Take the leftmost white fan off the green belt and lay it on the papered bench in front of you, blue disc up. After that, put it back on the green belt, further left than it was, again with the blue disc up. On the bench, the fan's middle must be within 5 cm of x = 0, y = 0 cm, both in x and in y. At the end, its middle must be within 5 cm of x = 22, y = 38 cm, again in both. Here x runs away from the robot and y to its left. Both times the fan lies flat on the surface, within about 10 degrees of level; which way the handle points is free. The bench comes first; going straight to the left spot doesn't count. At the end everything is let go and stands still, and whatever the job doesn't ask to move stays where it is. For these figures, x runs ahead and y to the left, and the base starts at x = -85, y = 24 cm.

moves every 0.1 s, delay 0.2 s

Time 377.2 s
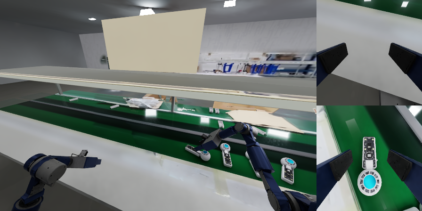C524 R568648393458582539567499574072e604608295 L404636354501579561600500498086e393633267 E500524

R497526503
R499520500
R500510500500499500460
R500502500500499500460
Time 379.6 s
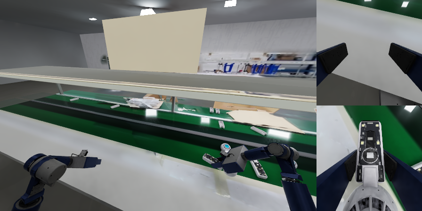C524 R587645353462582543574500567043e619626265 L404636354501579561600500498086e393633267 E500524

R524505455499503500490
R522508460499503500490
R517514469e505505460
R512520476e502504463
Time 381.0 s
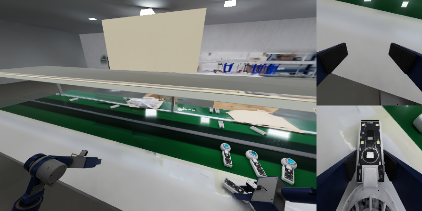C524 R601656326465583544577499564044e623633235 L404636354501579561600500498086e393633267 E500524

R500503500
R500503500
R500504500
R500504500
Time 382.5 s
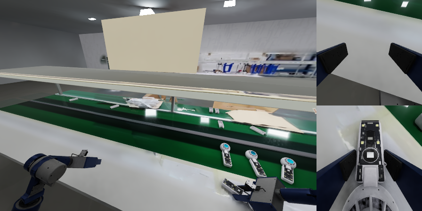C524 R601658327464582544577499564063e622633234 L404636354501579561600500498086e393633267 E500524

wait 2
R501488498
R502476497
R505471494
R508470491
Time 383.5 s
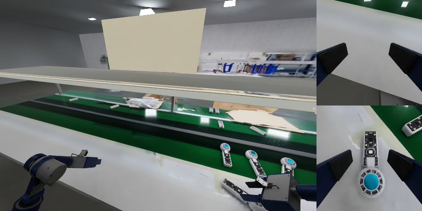C524 R605643321464582544577500564073e628630238 L404636354501579561600500498086e393633267 E500524

hold
hold
R492508511
R484516521
R487522516
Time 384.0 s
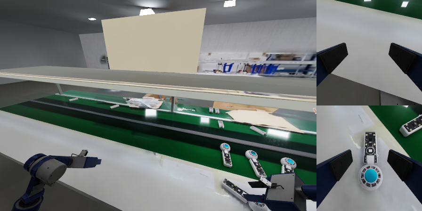C524 R605643322464582544577500564073e628630239 L404636354501579561600500498086e393633267 E500524

R492526509
R496523504
R499518501
R500510499500500500460
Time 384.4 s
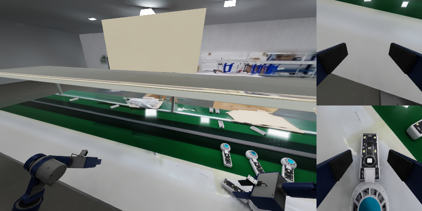C524 R600653328464582544577499564073e624632238 L404636354501579561600500498086e393633267 E500524

R500502499500500500460
R500499500500500500460
R500499500500500500460
R500500500500500500460
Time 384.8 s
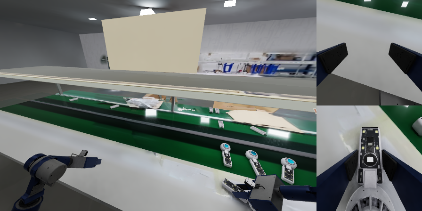C524 R600656328464582544577499564043e623632236 L404636354501579561600500498086e393633267 E500524

R500500500500500500460
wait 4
R496484504
R493468508
R482472525
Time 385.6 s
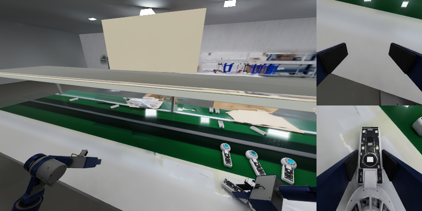C524 R600654328464583543577500564043e623632240 L404636354501579561600500498086e393633267 E500524

R471481539501501500490
R466489545501503500490
R464497548501505500490
R463499549501507500490
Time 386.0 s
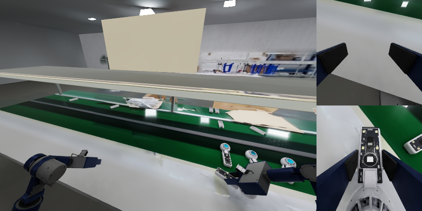C524 R589645342465582545579499562043e621629255 L404636354501579561600500498086e393633267 E500524

R462498548500507500490
R462498548500507500490
R463498548501508500490
R462498548501508500490
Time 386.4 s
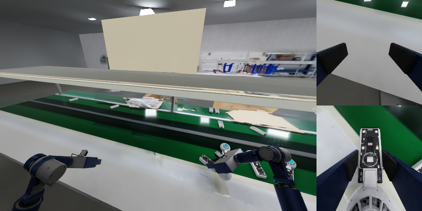C524 R576646361470582548584499554043e610627270 L404636354501579561600500498086e393633267 E500524

R461498548500508500490
R462498548500508501490
R461497548501508501490
R462498546500507500490
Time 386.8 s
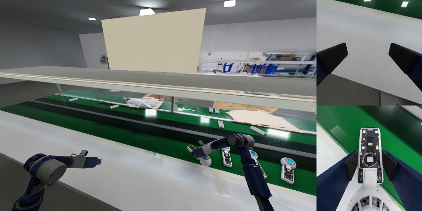C524 R558646385477582552591500541043e592618286 L404636354501579561600500498086e393633267 E500524

R463498545500506500490
R466501541501505500490
R470506536500504500490
R478514527
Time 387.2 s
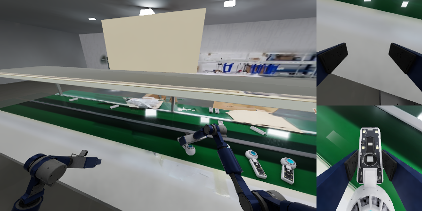C524 R544647405482582555595500531043e578606297 L404636354501579561600500498086e393633267 E500524

R484518520
R491520510
R495517504
R498509502
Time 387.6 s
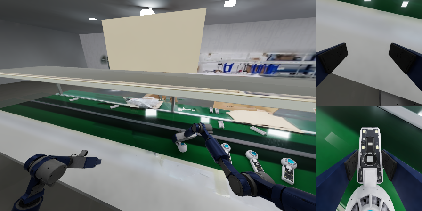C524 R537654414484582555596500529043e572595303 L404636354501579561600500498086e393633267 E500524

hold
hold
hold
hold
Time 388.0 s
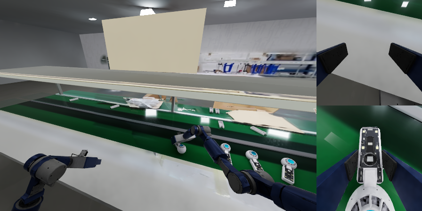C524 R537657415483582555596500529043e571594303 L404636354501579561600500498086e393633267 E500524

R500501500
R500503500
R500503500
R500503500
R500503500
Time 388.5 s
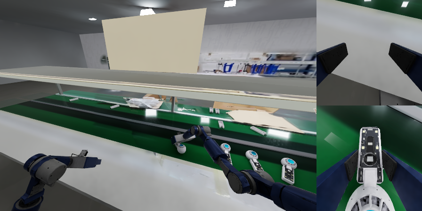C524 R537658415483582555596500529043e571594303 L404636354501579561600500498086e393633267 E500524

R500503500
R500500500
R500500500
hold
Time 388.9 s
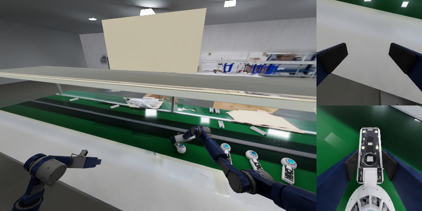C524 R537658415483582555596500529044e571594304 L404636354501579561600500498086e393633267 E500524

hold
R500500500500500500530
R500500500500500500530
R500500500500500500519
hold
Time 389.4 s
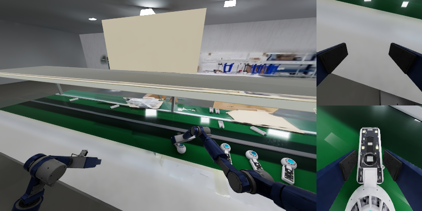C524 R537658416483581555596500529063e571594304 L404636354501579561600500498086e393633267 E500524

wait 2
R501482497
R502466494
R505460486
R508459479
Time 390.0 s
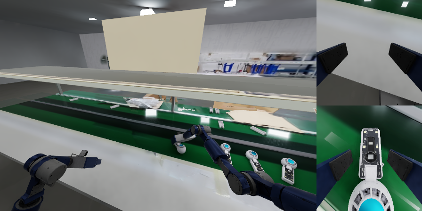C524 R537651414483582555595500530073e572596302 L404636354501579561600500498086e393633267 E500524

R507466478
R506471480
R504485490
R502496498
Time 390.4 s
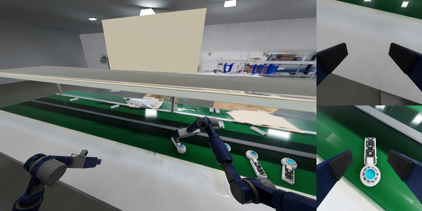C524 R539636405483581555596500530073e573600300 L404636354501579561600500498086e393633267 E500524

R500499500
hold
hold
hold
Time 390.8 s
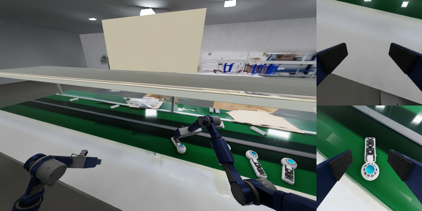C524 R540635404483581555596500530073e574601300 L404636354501579561600500498086e393633267 E500524

hold
hold
hold
hold
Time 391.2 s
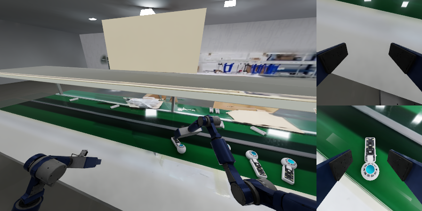C524 R540635404483582555596500530073e574601300 L404636354501579561600500498086e393633267 E500524

hold
hold
hold
hold
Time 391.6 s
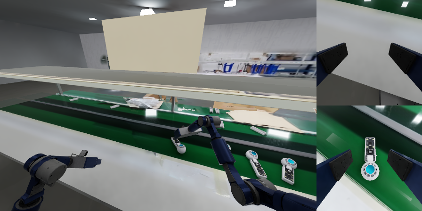C524 R540635404483582555596500530073e574601300 L404636354501579561600500498086e393633267 E500524

hold
hold
hold
hold
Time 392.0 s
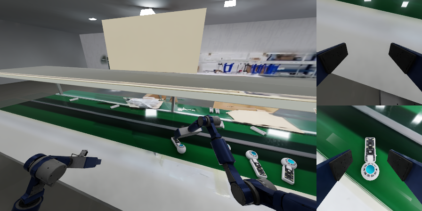C524 R540635404483582555596500530073e574601300 L404636354501579561600500498086e393633267 E500524

done
